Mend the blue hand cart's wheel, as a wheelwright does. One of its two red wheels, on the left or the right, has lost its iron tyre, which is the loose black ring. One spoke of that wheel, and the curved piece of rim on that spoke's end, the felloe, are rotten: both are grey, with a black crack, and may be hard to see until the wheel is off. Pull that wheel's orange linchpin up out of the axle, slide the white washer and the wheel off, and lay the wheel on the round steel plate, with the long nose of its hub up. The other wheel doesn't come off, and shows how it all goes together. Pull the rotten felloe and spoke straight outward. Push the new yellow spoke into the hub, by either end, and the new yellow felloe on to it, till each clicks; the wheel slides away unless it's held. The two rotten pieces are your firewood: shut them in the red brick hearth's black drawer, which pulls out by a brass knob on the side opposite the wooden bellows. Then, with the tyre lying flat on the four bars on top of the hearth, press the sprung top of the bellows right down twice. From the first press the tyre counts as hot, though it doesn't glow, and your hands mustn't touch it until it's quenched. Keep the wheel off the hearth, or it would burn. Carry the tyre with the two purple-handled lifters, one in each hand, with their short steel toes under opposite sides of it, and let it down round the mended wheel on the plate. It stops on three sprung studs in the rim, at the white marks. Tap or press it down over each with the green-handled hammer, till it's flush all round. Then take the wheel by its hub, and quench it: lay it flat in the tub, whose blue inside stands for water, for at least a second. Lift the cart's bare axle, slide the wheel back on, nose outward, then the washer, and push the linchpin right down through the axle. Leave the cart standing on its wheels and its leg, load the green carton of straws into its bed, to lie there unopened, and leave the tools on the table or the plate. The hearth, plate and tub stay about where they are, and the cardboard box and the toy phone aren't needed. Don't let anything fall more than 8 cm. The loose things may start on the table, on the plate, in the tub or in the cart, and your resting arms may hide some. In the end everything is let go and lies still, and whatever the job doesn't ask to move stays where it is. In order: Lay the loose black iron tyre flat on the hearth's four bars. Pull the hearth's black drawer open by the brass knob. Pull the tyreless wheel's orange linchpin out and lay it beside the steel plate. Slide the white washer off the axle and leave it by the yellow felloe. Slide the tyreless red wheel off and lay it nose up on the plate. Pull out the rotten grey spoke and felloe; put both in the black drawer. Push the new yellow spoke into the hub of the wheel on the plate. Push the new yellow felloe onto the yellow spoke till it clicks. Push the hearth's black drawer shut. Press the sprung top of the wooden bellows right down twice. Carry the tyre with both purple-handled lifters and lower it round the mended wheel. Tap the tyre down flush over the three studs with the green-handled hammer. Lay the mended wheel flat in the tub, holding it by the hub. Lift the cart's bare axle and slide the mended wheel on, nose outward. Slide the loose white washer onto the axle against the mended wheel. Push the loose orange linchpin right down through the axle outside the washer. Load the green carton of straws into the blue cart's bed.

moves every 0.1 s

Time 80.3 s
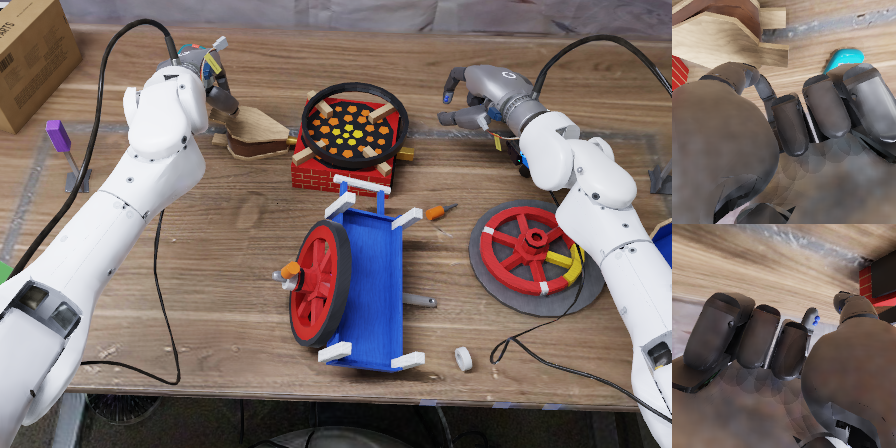C556 R547693439458585532465517408021e581642300 L460691438522597513450499587000e426639310

R503500500
hold
hold
hold
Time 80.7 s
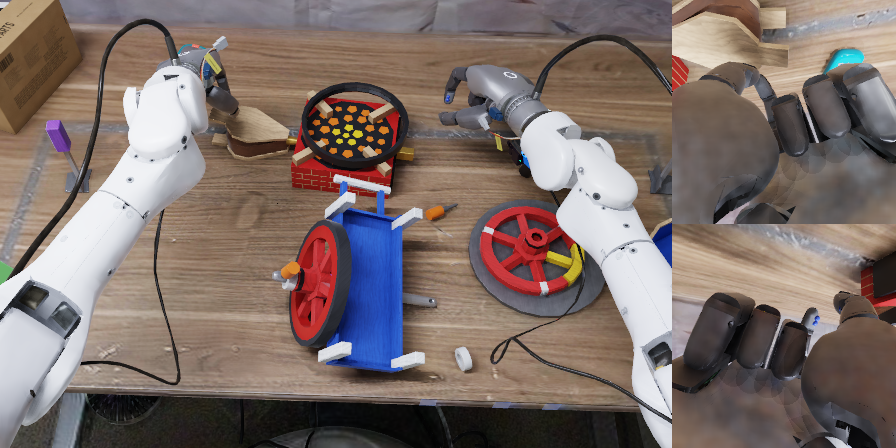C556 R547693439458585532464517408021e581642300 L460691438522597513450499587000e426639310

hold
L500503500
L500506500
L500506500
L501507499
